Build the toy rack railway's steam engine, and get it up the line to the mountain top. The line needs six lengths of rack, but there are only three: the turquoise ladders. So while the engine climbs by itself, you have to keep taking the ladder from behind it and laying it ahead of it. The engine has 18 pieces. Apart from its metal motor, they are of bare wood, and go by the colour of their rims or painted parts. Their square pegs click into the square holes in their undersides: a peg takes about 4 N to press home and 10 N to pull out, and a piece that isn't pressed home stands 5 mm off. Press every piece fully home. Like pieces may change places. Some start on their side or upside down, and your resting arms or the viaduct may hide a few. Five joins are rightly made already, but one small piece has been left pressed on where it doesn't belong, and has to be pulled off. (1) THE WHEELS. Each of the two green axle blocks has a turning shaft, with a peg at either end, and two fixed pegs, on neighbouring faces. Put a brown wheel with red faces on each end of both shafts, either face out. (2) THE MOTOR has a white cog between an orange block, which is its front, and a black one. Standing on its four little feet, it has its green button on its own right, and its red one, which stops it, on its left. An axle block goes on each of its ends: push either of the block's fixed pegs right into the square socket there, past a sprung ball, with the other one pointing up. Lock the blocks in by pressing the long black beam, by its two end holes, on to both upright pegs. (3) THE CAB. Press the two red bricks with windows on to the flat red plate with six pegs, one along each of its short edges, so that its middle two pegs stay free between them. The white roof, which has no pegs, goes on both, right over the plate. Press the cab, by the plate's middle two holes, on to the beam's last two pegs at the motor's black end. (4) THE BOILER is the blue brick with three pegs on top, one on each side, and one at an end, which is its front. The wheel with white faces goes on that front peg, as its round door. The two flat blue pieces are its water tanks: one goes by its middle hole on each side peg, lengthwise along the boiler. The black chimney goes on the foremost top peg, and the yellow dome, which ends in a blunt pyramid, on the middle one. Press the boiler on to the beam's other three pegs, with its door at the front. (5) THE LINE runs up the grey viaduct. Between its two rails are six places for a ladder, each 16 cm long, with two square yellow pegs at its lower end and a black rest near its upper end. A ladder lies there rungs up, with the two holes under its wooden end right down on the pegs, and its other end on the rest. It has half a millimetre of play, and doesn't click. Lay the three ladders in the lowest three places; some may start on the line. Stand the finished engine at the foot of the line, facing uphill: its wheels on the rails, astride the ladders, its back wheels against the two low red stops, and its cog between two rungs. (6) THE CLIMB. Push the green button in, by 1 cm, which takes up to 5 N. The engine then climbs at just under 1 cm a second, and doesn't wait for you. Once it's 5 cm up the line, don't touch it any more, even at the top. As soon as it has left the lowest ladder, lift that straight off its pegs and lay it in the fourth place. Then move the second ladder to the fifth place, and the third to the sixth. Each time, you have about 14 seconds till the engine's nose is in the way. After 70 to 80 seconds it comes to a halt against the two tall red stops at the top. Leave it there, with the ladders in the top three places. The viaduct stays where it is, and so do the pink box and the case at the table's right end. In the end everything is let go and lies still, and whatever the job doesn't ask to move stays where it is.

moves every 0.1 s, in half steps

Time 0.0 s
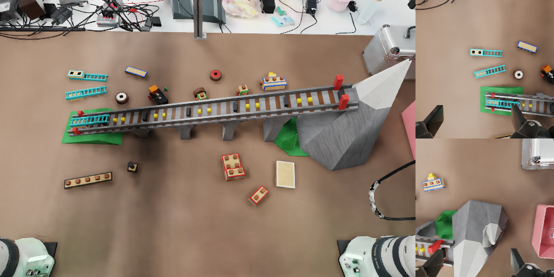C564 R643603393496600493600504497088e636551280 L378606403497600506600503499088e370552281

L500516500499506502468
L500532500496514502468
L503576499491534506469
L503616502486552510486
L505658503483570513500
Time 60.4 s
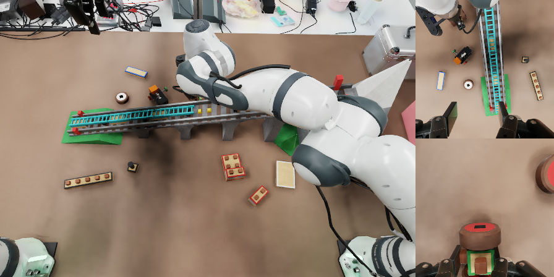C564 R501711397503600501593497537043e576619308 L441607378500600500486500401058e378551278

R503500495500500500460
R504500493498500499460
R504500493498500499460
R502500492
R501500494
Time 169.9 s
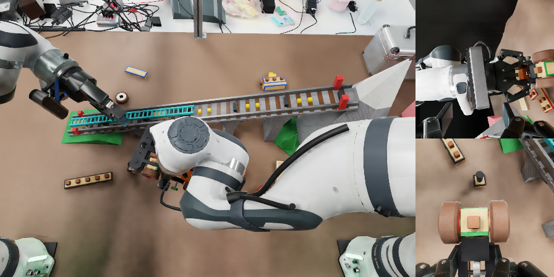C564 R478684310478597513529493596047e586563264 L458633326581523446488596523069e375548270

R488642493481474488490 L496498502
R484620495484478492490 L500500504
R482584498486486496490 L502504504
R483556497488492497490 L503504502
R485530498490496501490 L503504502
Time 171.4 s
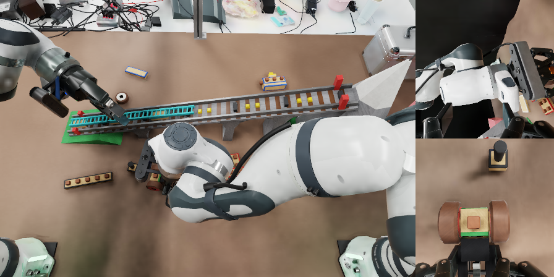C564 R476705310482598502516501599047e576573272 L457633327580522445488597522069e375549272

hold
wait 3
R503512499
R503526499503500499490
R503536499
R500542500
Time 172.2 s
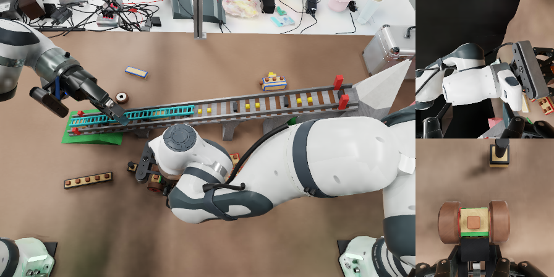C564 R477707309484599501516501599047e576574272 L457633327580522445488597522069e375549272

R497538501
R493530503505502503490
R492522502505502503490
R489516503504500505490
R490508501504500505490
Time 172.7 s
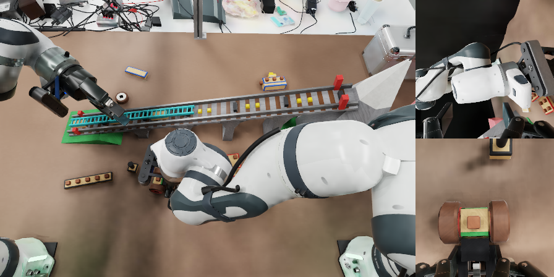C564 R477712309484599502516501599047e574577273 L457633327580523445488597522069e375549272

R490508501505500503490
R493508500
R493508500
R493508500
R493508500
R494508501
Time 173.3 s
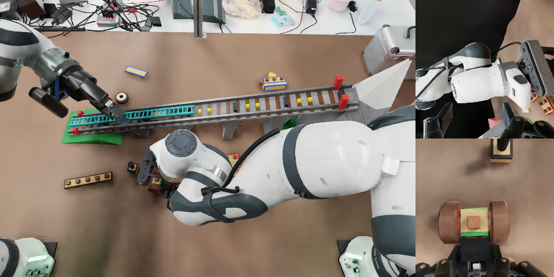C564 R476712309483598502516501599047e574577272 L457633327580522445488597522069e375549271

R499508502
R501508503
R502506504
R504506505
R504506505
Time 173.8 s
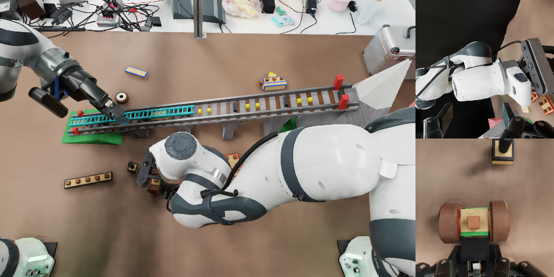C564 R476712309482598503515500599047e573577272 L457633327580522445488597522069e375549271

R504504505
R505504503
R505504503
R505504503
R503504502
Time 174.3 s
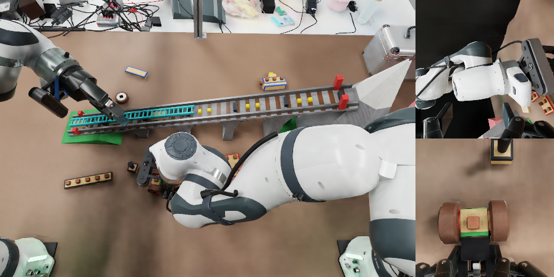C564 R476712309482598504516499599047e573577272 L457633327580522445488597522069e375549271

R503504502
R503504502500500500526
R503504502500500500526
R503504502500500500526
R503502502500500500519
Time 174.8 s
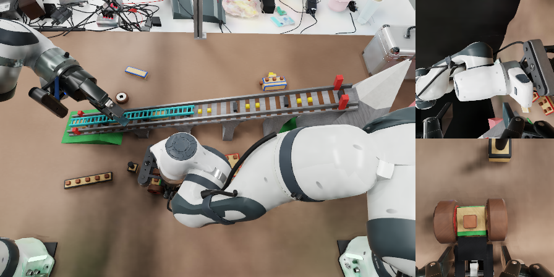C564 R476713310483598504516499599069e573578272 L457633327580522445488597522069e375549271

R499496497499500502507
R498490496
R497488493
R499490494
R500490493
R500490493
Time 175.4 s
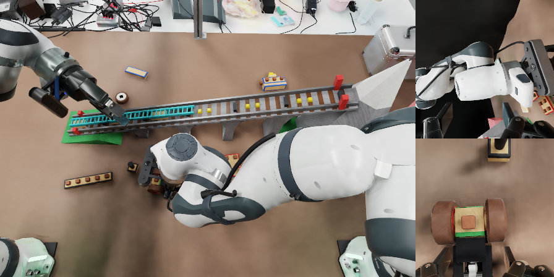C564 R476713310482598504516499599073e573578272 L457633327580523445488597522069e375549271

R501492494
R502494497
R508486498 L501490498504502498460
R511476497 L501478498509502496460
R517454496 L500478496531508488460
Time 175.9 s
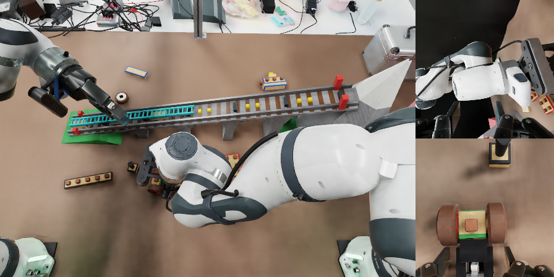C564 R475711310481598505516499599073e574576272 L457632327580523445489597524042e375548270

R523436493 L498482492552512480460
R531416491498500496460 L498500487573520472466
R539402491498500496460 L498518480587526469474
R566402489499500494460 L499532478593532468490
R593406487499500494460 L500540477594536469500
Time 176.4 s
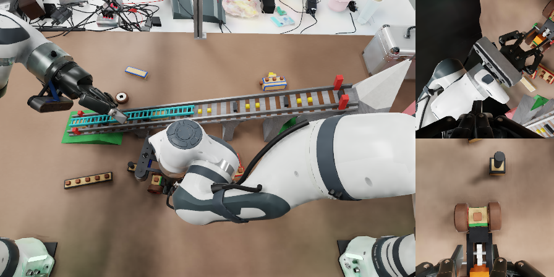C564 R478695308481598503516500599036e582567269 L456633326579534449509576565000e373547264

R632446480498500492460 L499546478593540471500
R662482478499498490470 L499548478593542471500
R665532477499496490484 L498550480592546472500
R653566481500496493500 L498552480592550472500
R608584489502496497500 L498552480591554474500
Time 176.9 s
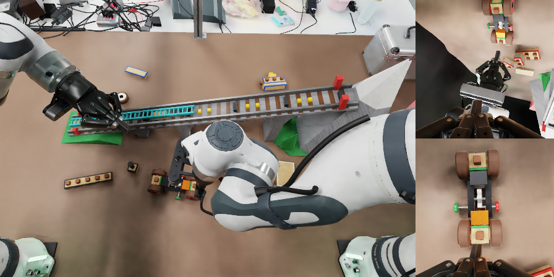C564 R503695304486599502517501599000e595557266 L456642324574549454539524589000e372546259

R570588494 L498554480590556476500
R533568497 L498554480587558476500
R506554501 L498554480586562478500
R494534506 L498556480585564480500
R490522508 L498556480583568480500
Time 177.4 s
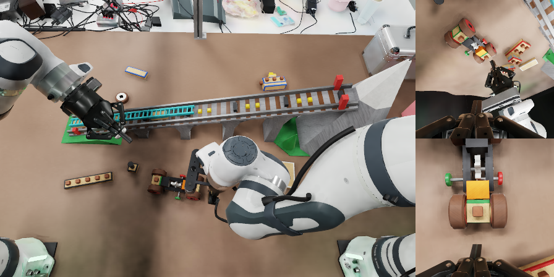C564 R511705303487599503517499599000e593559267 L455653322566564460568471567000e372546255

R490514508 L498556480580570484500
R489510507 L498558480578572484500
R489510507 L500558481577576486500
R490510505 L498558480575578485500
R490510505 L498560480573580489500
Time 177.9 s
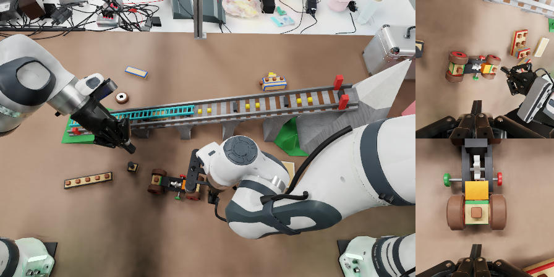C564 R511706303486599503516500599000e592559268 L455665320557576468582443511000e372546254

R492508505 L498560480572582490500
R493504503 L498562480569584491500
L501564479568586493500
L500568481564588495500
R501496498 L500572481563588497500
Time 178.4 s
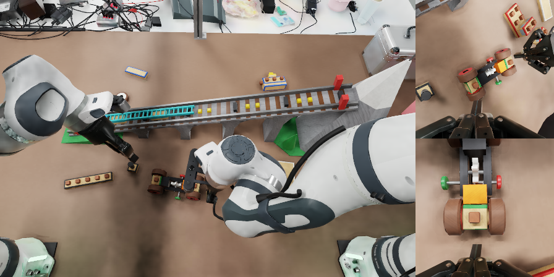C564 R509707304486599502516500599000e591560268 L454675318548585477570447452000e374546253

R504496498 L502576482559590499500
R504498498 L502584482558592501500
R504498498 L503590483555594503500
R504498498 L506596483553594505500
R504498498 L508602484548590506500
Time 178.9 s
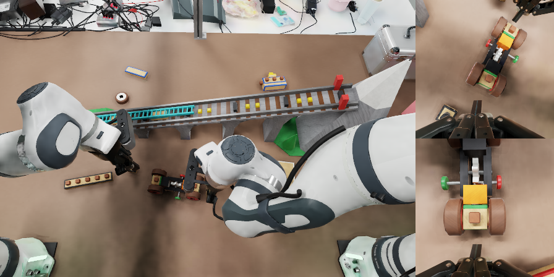C564 R509707304486599502516500599000e591560268 L452689316537592490524480405000e379546256

R504498498 L510606483543586506500
R504498498 L512600484532568506500
R504498498 L513594487523554505500
R504498498 L514574490512534503500
R504498498 L519554495506522501500
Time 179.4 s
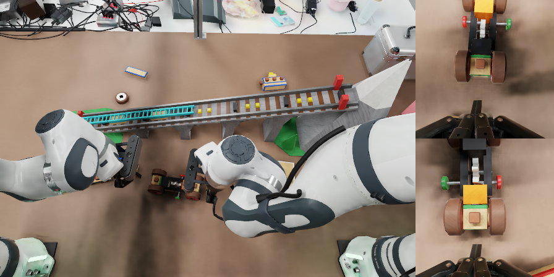C564 R509707304486599502516500599000e591560268 L450703314531595497489500401000e388549265

R504498498 L523536498502512501500
R504498498 L524522499498508499500
R503496499 L524516496498506499500
R503496499 L522514495499506497500
R501496498 L520514494498506499500
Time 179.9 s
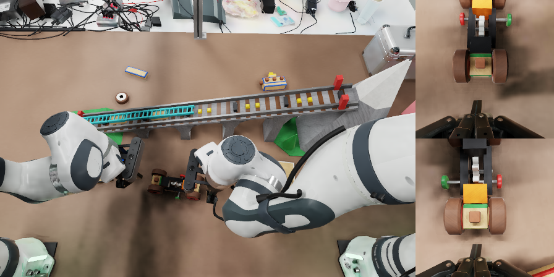C564 R510707304486599502516500599000e591560268 L451705314530595497487501401000e391550267

R501496498 L519516493497506498500
L518514494
L514512497
L508508498
L504504498
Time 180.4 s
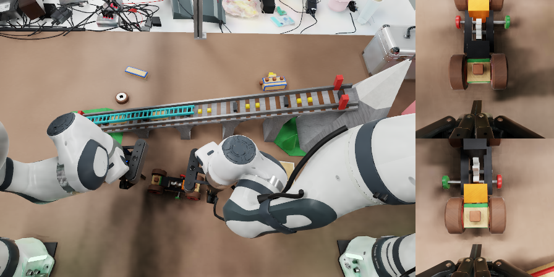C564 R510707304486599502516500599000e592560268 L453707314530595496484500401000e393551269

hold
L499496497
L499494497
L499494497
L498494499
L498494499
L498494499
L498494499
L497494501
R489502503 L507496500
R479504504498500499500 L515498498
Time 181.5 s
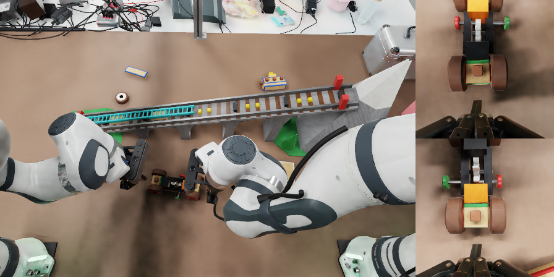C564 R510707304486599502516500599000e591560268 L454707313531595495484500401000e394551269

R471506505 L524502496
R463508507497498498500 L530506493498498499500
R460510511 L530508493
R460514511 L528512493
R461516514 L526512495
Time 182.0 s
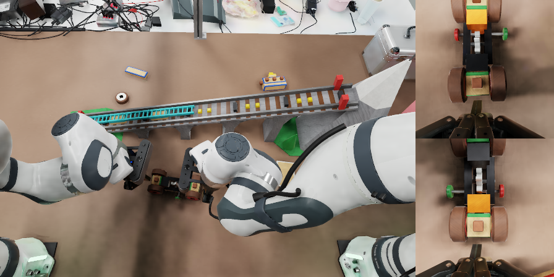C564 R506705304486599501515501599000e591560268 L458706313532595495483501402000e394551269

R461514514500500500500 L528512493497496501500
R461512514501500503500 L529512495496496500500
R459510513 L530512493496496500500
R459508513502500504500 L532512494496496500500
R457506513503500507500 L535510493496496500500
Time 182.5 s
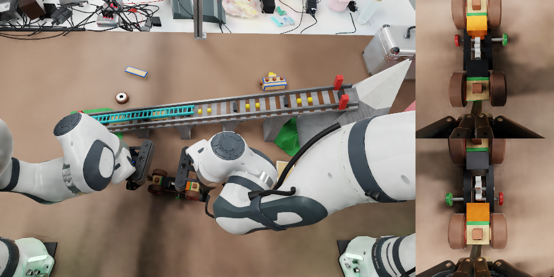C564 R504705304486599501515501599000e590561269 L460705312533594495483501402000e394551269

R454504514503500507500 L537510493496496500500
R452504513503500507500 L537510493496496500500
R451504514503500507500 L537510493
R451504514503500507500 L537510493
R465508511502500504500 L526512495
R478514510502500501500 L514516497498496503500
R501514506 L490516501
R526516500501502498500 L467516503501498506500
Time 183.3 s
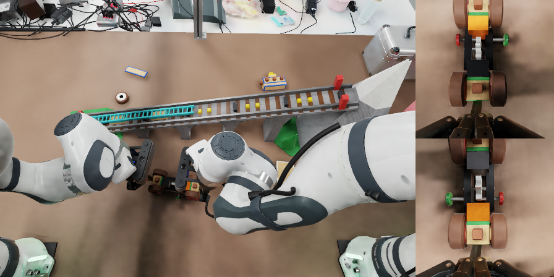C564 R504705304486599501515501599000e590561269 L460705312533594495484500401000e394552269

R536514499 L458512507
R540508499 L448510508501498506500
R528500503 L451508507
R516494508 L458506507
R508492510 L466504505
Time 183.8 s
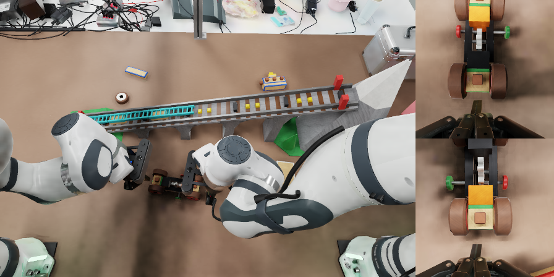C564 R509707302488599500515501599000e591560268 L457706313532595494486499401000e394552270

R504494512 L469502504
R504498512 L471502505
R503498514 L471502505
R503500511 L474500505
R502500508 L481498505
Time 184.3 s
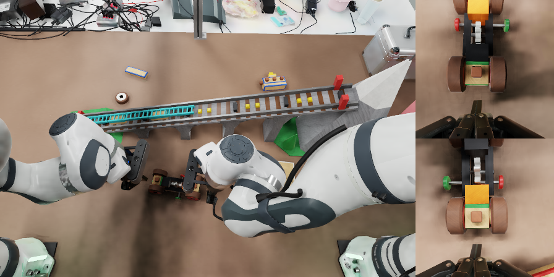C564 R510707303487599501516501599000e591560268 L454707313531595494485499401000e393551270

R501498503 L488496504
R500498500 L496496502
hold
hold
hold
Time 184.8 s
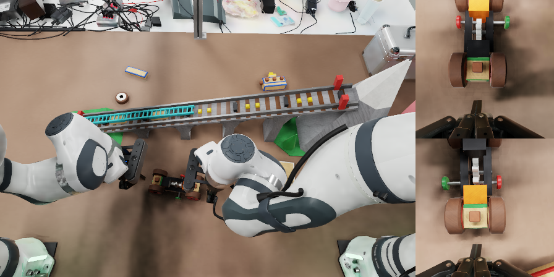C564 R510707304486599502516501599000e592560268 L453706313531595496485500401000e392551269

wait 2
R500492500 L500492500
R500482500 L498482499
R503460499 L496462500
R506444499 L492444498
R517426496499502497540 L487426494497494501540
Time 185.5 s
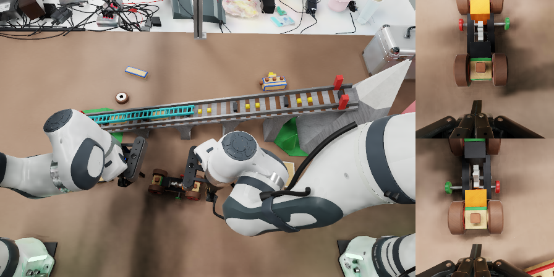C564 R509702304485599502516501599001e595558267 L453702315530595497482502402001e389549265

R525414497499506494540 L482416491496494502540
R561420496493522484540 L460420489496488510540
R591432493490538475540 L440430491496482518540
R624456494486556466540 L399448492495470535527
R641474493485566460540 L369460495496462549514
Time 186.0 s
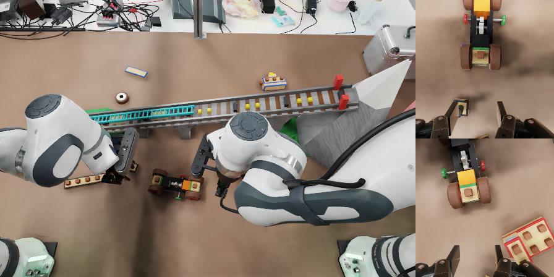C564 R522690303496600496535505593056e607552263 L444691314518598497489499401055e378546252

R644496495484568457538 L343478495497456562500
R641510496484568457526 L331490497500452568500
R619524501487558464514 L350508499502456562500
R598532504490548470500 L376522499501462552500
R565530505494532480500 L423528499501472533500
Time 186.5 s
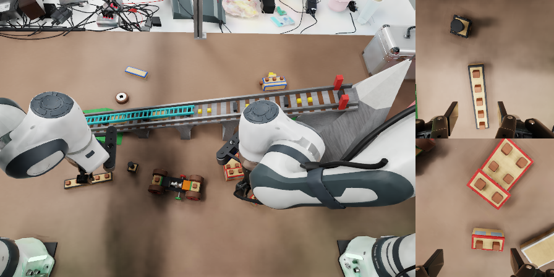C564 R545692302514598484567503574087e612550263 L415690314481598497514500401055e376546243

R537528504497522486500 L461530499499482521500
R514520504498514492500 L488526500498488511500
R502514504500508493500 L503520499497492505500
R497510505499506494500 L511514502498494503500
R494510506499506494500 L512510503
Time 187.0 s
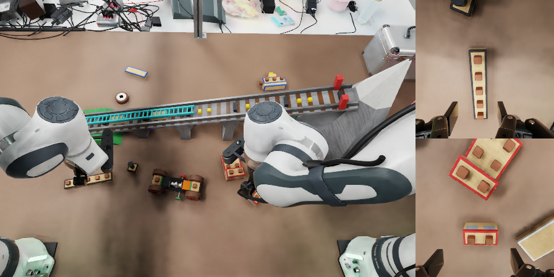C564 R549694302516597482571501570087e612550264 L410693313475597496518501402055e378546245

R494508506499506494500 L513508506
R494508506499506494500 L513506506
R494508506 L513506506
R493506507 L513504506
R494502506 L509504505
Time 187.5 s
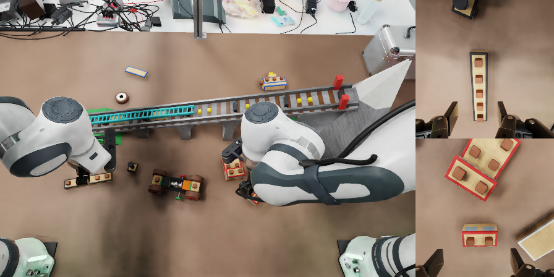C564 R549695302518597481573500569087e610551265 L411694314474597496520501402055e379546247

R495500504 L503502502
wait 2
R499498497 L498496499
R502498497 L498496499
R502498497 L498496499
R502498497 L498496499
R502498497 L498496499
R502498497 L498496499
R502498497 L498496499
R502498497 L498496499
R502498497 L492512498
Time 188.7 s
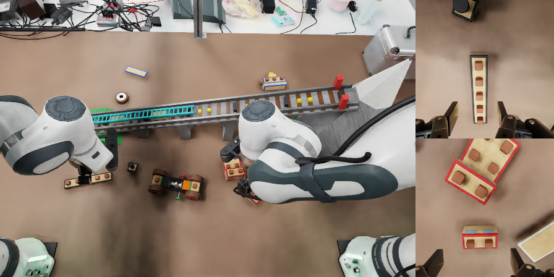C564 R548695303518596481573500568087e609551265 L412694314474597495520500402055e379546249

L488530497
L483552497
L483572494
L485586491496498495500
L488590488494498494500
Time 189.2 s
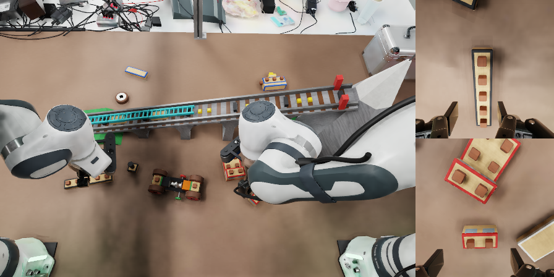C564 R548696303518596481573500568087e609551265 L408701315472596498519503402055e380546255

L496580488494498494500
L500570488494498494500
L504552490495498492500
L506538494495498492500
L507526497497498493500
